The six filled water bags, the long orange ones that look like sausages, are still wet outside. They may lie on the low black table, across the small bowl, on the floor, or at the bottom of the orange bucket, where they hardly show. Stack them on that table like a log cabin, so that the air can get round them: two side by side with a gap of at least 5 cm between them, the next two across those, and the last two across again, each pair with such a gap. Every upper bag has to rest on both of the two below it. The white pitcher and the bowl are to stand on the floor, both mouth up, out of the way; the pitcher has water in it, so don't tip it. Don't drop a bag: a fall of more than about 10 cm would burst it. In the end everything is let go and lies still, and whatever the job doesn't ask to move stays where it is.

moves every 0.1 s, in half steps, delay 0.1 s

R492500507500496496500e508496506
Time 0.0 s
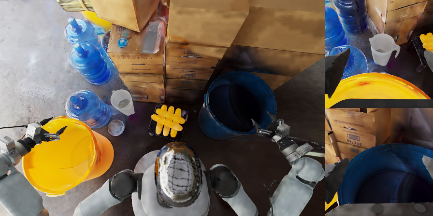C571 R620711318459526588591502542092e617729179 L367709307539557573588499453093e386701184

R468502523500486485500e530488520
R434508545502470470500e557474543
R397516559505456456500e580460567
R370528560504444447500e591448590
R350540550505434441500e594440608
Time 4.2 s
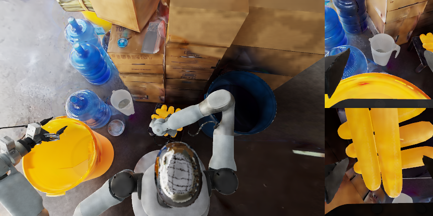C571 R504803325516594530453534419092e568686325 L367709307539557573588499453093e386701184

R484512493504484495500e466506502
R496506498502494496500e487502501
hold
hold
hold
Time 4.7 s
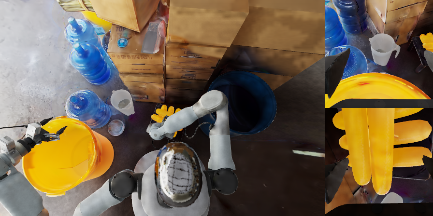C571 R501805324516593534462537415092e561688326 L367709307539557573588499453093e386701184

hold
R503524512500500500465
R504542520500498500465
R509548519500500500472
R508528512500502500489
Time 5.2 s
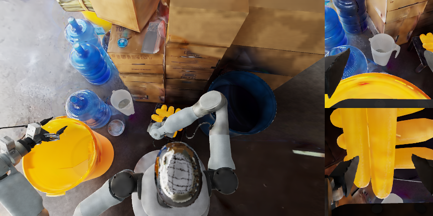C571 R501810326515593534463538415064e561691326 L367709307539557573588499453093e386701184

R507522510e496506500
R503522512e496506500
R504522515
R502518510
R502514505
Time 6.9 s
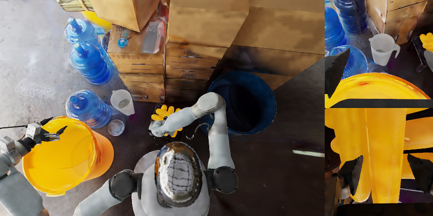C571 R502820331516593534462538415058e561697326 L367709307539557573588499453093e386701184

R500510500
R499508502
R501510503
R503512503e506516501
R503512503e506516501
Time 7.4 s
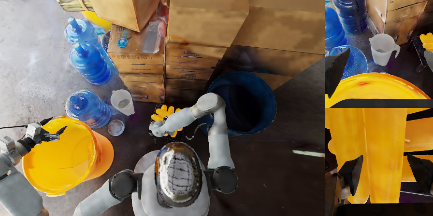C571 R502823331516593534462538415058e561699326 L367709307539557573588499453093e386701184

R502508505
R499506506
R502508505
R502510505
R505512504
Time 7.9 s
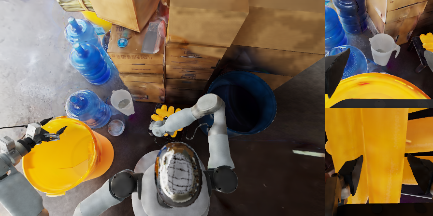C571 R502825332516593534462538415058e562701326 L367709307539557573588499453093e386701184

R505512504
R505508504
R503504503
hold
hold
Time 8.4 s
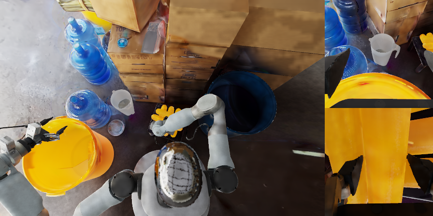C571 R503827333516593534462538415058e562703326 L367709307539557573588499453093e386701184

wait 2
R502500501500500500460
R502500501500500500460
R502498501500500500460
R500498500500500500460
R500492500500500500460
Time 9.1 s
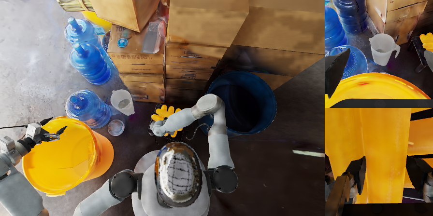C571 R503827333516593534462538415047e562702326 L367709307539557573588499453093e386701184

R500484500500500500460
R497462501500498500460
R490442502
R489422504505500504490
R494416499506500507490
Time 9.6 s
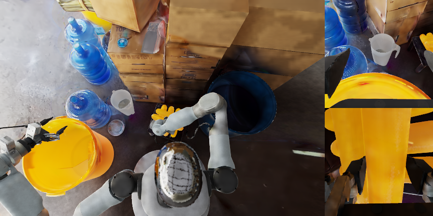C571 R504820332516593533462537415047e563698326 L367709307539557573588499453093e386701184

R496444500504500506490
R493476501
R496494500
R495494502
R495494502
R495494502
R495496502
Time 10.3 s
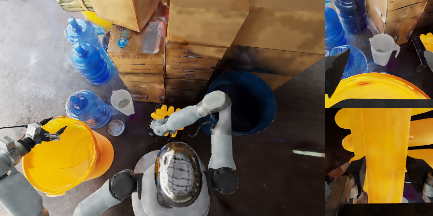C571 R504811332514593535461537416047e567691326 L367709307539557573588499453093e386701184

R497498501
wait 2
R520494505501502498490e512490499
R576476512502514496490e545464492
R647454514503528493490e592430480
R697436501502538490490e628408459
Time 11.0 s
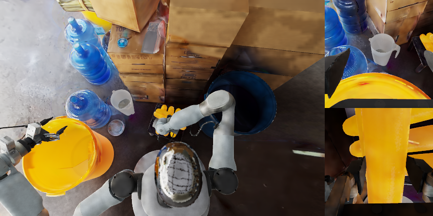C571 R513808333517592535456539419047e573686324 L367709307539557573588499453093e386701184

R707426469499544493490e644404438
R690424439498546499490e646412419
R654434418497542503490e631430410
R606452416496534505490e602454421
R560474441497520503490e561476448
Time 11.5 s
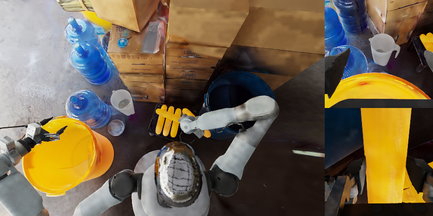C571 R557791323530592524429539441047e604666309 L367709307539557573588499453093e386701184

R523490473499508502490e523492478
R506500492
R503502497
R503502497
R503502497
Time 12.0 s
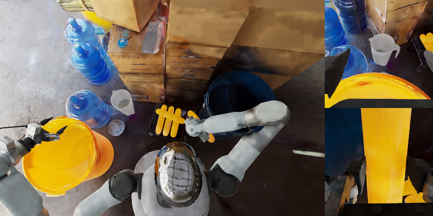C571 R561788318530593522425538445047e611664303 L367709307539557573588499453093e386701184

R503502497
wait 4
L502502505e498500504
L511512520497504501500e489498515
L525524542495510502500e478496534
L538538566492516503500e466494555
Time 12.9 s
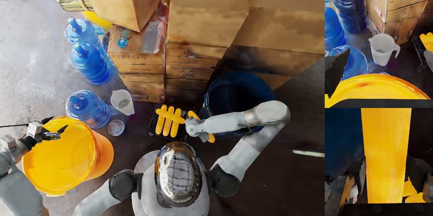C571 R562788317531593522425538445047e611664303 L368711310540557571588499452093e384701187

L551550580489520504500e459494571
L565562593487524505500e456492588
L582570601485528509500e456490603
L599580606484530510500e461490616
L617590606485534513500e466490629
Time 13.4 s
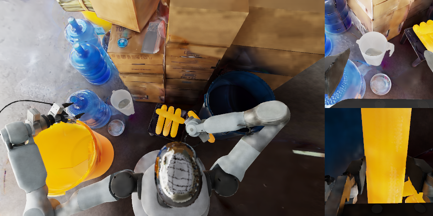C571 R562788317531593522425538445047e611664303 L384725332549567556576497436093e374699208

L633598600484538515500e476490641
L648602589484540517500e486490652
L660604579485542518500e501490658
L666610564486544520500e515492661
L672614547487546523500e530492661
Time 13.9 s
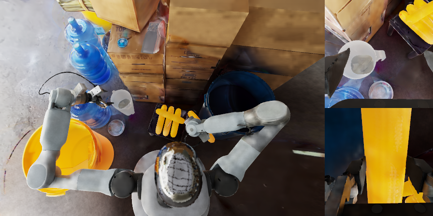C571 R562788317531593522425538445047e611664303 L417747354554578531554497416093e370697241

L675610531491546525500e547492658
L671608514494546524500e561494651
L664606497494546524500e572496640
L656602485496546524500e585498633
L645594476499546522500e591498618
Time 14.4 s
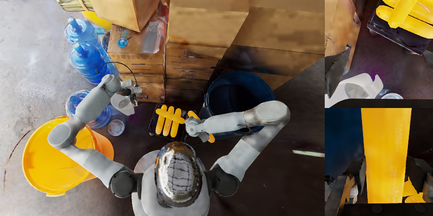C571 R562788317531593522425538445047e611664303 L464777361541591503512498401093e385695283

L631586467502544521500e594498602
L616580462502540521500e595500587
L601570460503536517500e591502574
L587562463504532515500e583502560
L568552465503528512500e573502546
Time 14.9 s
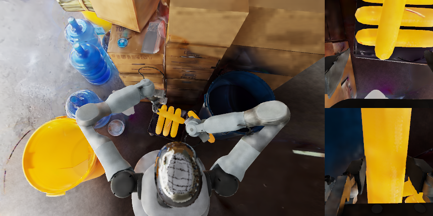C571 R562788317531593522425538445047e611664303 L496797353524597494477499403093e407695306

L558540469502524510500e561502534
L536528479504516506500e545500522
L521518488503510503500e526500512
L507508494e511500505
hold
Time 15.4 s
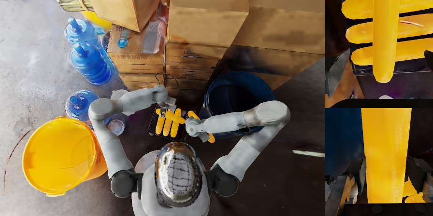C571 R562788317531593522425538445047e611664303 L506805347517598493462500408093e420695313

hold
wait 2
L507524494500500500489
L514548489500502500489
L515564482497502501491
L514562484
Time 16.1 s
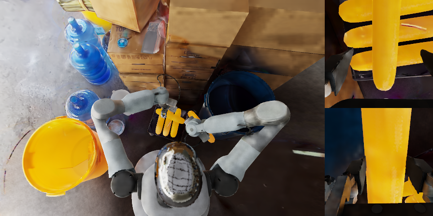C571 R562788317531593522425538445047e611664303 L508811346517598492461499408084e422698314

L508538493e518504508
L506532496e520498509
L507532503
L507536499
L505532494
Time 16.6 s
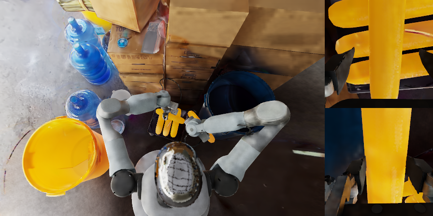C571 R562788317531593522425538445047e611664303 L511821344516598492461499408082e427702316

L505524498
L504518500e515494505
L503516499e515490507
L500512500
L502510501
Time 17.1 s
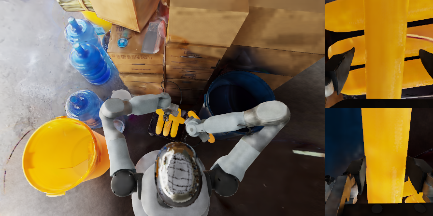C571 R562788317531593522425538445047e611664303 L512827343516598492461499408082e430704317

L504510500
L503512497
L503510499
L503506499e509492504
Le507488503
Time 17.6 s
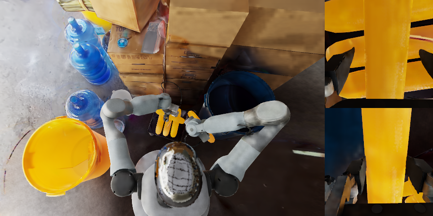C571 R562788317531593522425538445047e611664303 L512829343516598492461499408082e431705318

hold
hold
hold
hold
L500498500501500498460
L500498500500500500460
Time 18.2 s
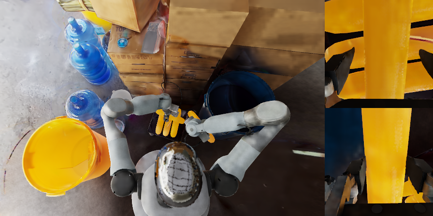C571 R562788317531593522425538445047e611664303 L512829343516598492461499408078e432704318

L498498499500500500460
L500498500500500500460
L499492497500500500460
L496486498500500500460
L496470500499500502460e501470503
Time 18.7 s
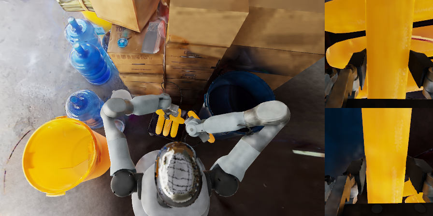C571 R562788317531593522425538445047e611664303 L512828343516598492461499408046e431702318

L497456507501500503460e501460503
L498436510502498501490
L498426504501494498490
L500448504
L505478504
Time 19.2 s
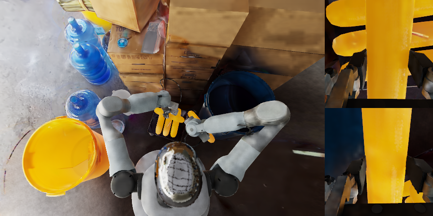C571 R562788317531593522425538445047e611664303 L510817343515599492463498407045e429695317

L504496500
L504496502
L504496502
L504496502
L504496502
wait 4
L480494504499490497490
L462488507497478497490
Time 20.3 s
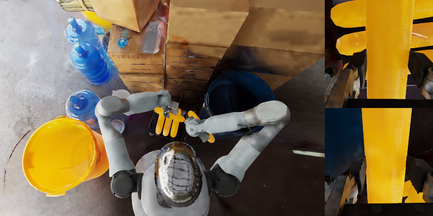C571 R562788317531593522425538445047e611664303 L510815343516598492464498407045e427693316

L440492512497468497490
L436496510497466497490e444484473
L432506504497464497490e447482472
L426512504496464498490
L451510502498478499490
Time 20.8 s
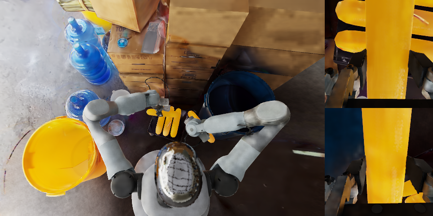C571 R562788317531593522425538445047e611664303 L495814346522598495493497400045e414691310

L453514501498478499490
L449518497497470497490e472488480
L452518498496476498490e487474490
L451516502497478501490
L448516503499470497490
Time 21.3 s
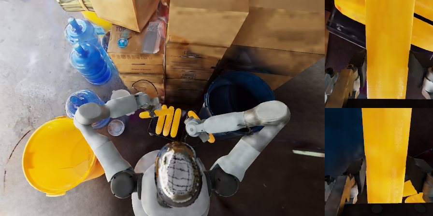C571 R562788317531593522425538445047e611664303 L483817347524597498516495401045e406690305

L452518500500478500490
L454524495498478499490e489484491
L454524495497470497490e492480490
L452520498499478502490
L453524496499476502490
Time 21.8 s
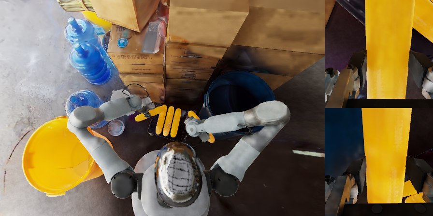C571 R562788317531593522425538445047e611664303 L471822348525597504539494408045e400689301

L452530494498468499490e484502486
L458526490497478501490e497488497
L458530490497480501490
L460536497501470498490
L462534492500478500490
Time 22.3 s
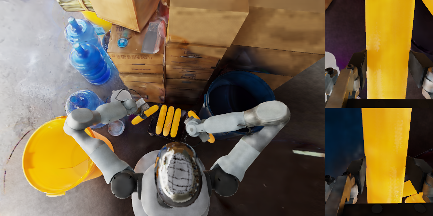C571 R562788317531593522425538445047e611664303 L461828347524597508559493419046e397690298

L464540483497478503490e505504504
L468546488497472501490e509508509
L465542486498478504490
L465548484498478504490
L473558483499474502490
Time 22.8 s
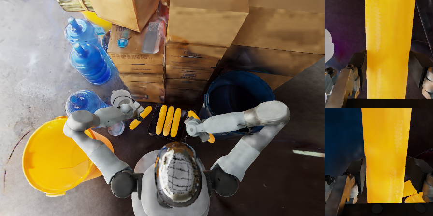C571 R562788317531593522425538445047e611664303 L452838344520597512575493434046e395694296

L473556481497476503490e505530504
L474558479497476503490e509530509
L477562487500476504490
L476566480498478504490
L481568478498478504490
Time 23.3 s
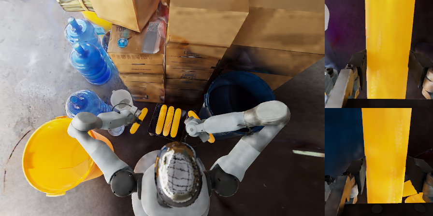C571 R562788317531593522425538445047e611664303 L446852340515598514588494453046e396703297

L482568485500476504490
L483572484499476506490e529546518
L475572487499474506490e533542519
L467568491501476507490
L459562493501478507490
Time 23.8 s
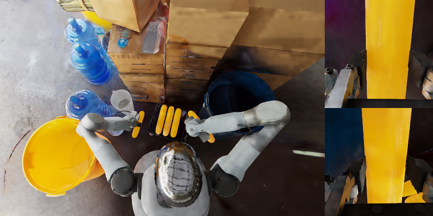C571 R562788317531593522425538445047e611664303 L441869337508598517597497475046e401714300

L474542495500488504490
L493534501e536514523
L500536504502498501490e543514531
L495534502
L489530500
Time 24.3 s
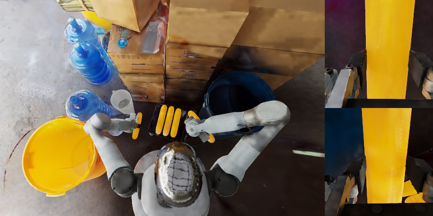C571 R562788317531593522425538445047e611664303 L438879336504598518599499483046e408721303

L490526498
L496522498e533506519
L498516499e538502524
L497512503
L493512506
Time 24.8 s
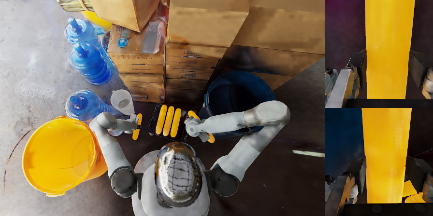C571 R562788317531593522425538445047e611664303 L438884336504598517599499483046e413724305

L493514501
L497514497e526506514
L499510497e529500518
L497504503
L493500506
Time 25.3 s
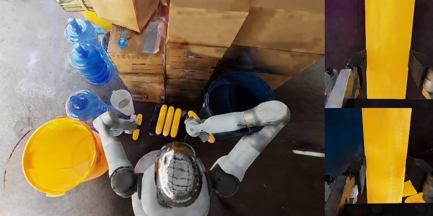C571 R562788317531593522425538445047e611664303 L437887336504598517599499483046e417725307

L494500504
L497500503
hold
hold
hold
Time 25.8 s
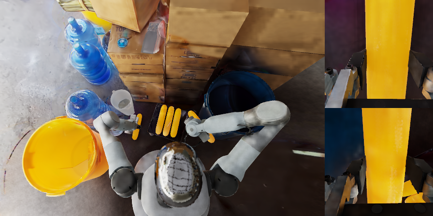C571 R562788317531593522425538445047e611664303 L437887336503598518599500483046e417725308

hold
hold
L500496500500498500531
L500490500500498500531
L501478498500500500527
L498474490498500499511e503468512
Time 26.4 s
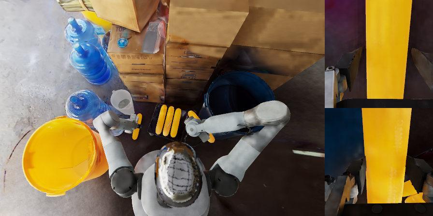C571 R562788317531593522425538445047e611664303 L437885338504598519599500484069e417723308

L495472487e505466513
L498472486
L508440488
L512408488497498503500
L531394499
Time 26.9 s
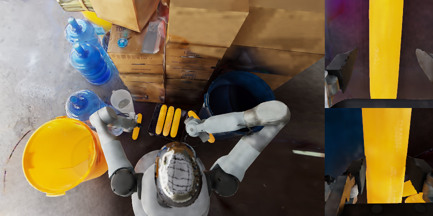C571 R562788317531593522425538445047e611664303 L437873338503598519599500484075e416712310

L551400499496498498500
L564406498
L571410499
L587422491495502496500
L596428487495504496500
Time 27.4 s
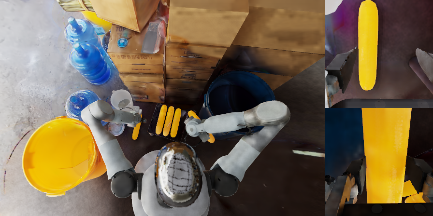C571 R562788317531593522425538445047e611664303 L450848342503598519599500486075e416691311

L598432483497504497500
L599434481497504497500e503476497
L597434476497506497500e497482497
L596432478497504497500
L597432476498506499500
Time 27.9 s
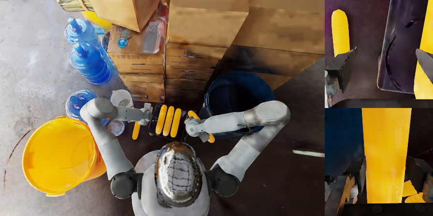C571 R562788317531593522425538445047e611664303 L473830340505598518599498483075e419682312

L599432475500508500500e517492506
L596434473499508502500e510506507
L596436471499506502500
L577472476
L549504483e508548512
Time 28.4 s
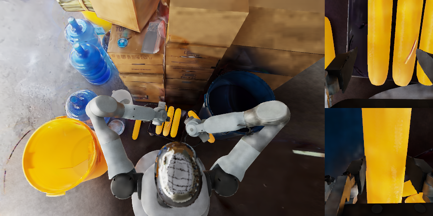C571 R562788317531593522425538445047e611664303 L497813337505598519598499479075e426679314

L524522487e488568508
L523518488
L521512492
L515512491e488550501
L511512490497502501500e479560497
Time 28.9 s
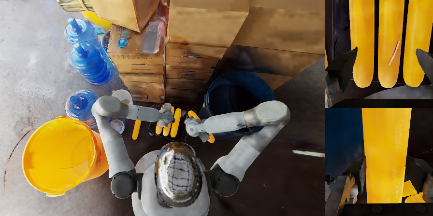C571 R562788317531593522425538445047e611664303 L504815336505598519598500478075e428688316

L509512489
L511508494
L508510493e490538498
L509510491e486546496
L505510489
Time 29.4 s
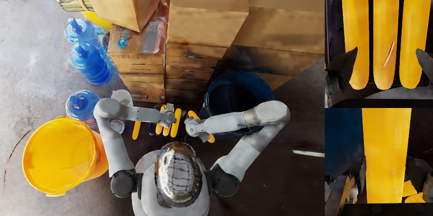C571 R562788317531593522425538445047e611664303 L507816335505598519597500477075e425697316

L502504495
L498504495
L498504495
L496506494
L496506494
L498504495
hold
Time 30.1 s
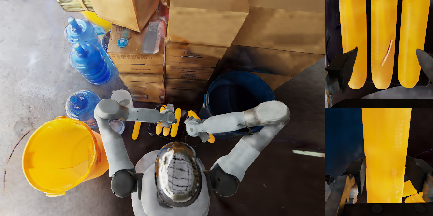C571 R562788317531593522425538445047e611664303 L507817334505598518597499478075e425700316

hold
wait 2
L502524505498500499481
L502542510498500499481
L501548512499500502485
L503526508500500500494
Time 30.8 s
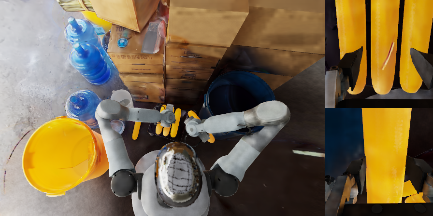C571 R562788317531593522425538445047e611664303 L507822335505598517597499477059e425703316

L504520506e501526498
L503522508e501526498
L500524504
L503518508
L505516504
